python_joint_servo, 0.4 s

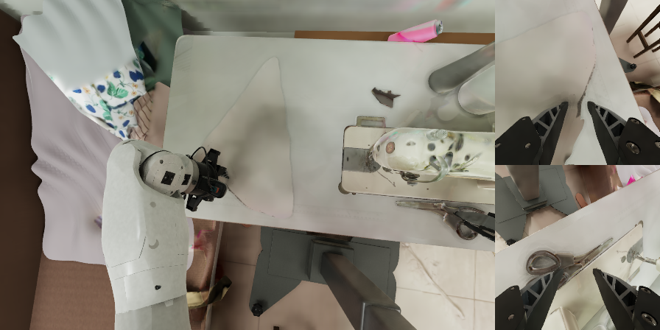R joints -76 -42 54 -125 -45 -12 73, 338 -91 46, 26 36 -90, 43 79 44, 51. L joints 24 -24 -7 -46 -13 -42 -81, 376 497 30, -10 -31 -94, -95 32 -1, 33. Camera 380 379 599, 9 9 -99, 7 -99 -9
right.servo_j([-1.330, -0.738, 0.940, -2.179, -0.788, -0.209, 1.265])
right.gripper.move(0.051)
left.servo_j([0.411, -0.421, -0.119, -0.806, -0.224, -0.735, -1.420])
left.gripper.move(0.033)

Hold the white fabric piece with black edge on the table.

left.servo_j([0.418, -0.413, -0.113, -0.813, -0.222, -0.738, -1.405])
left.gripper.move(0.032)
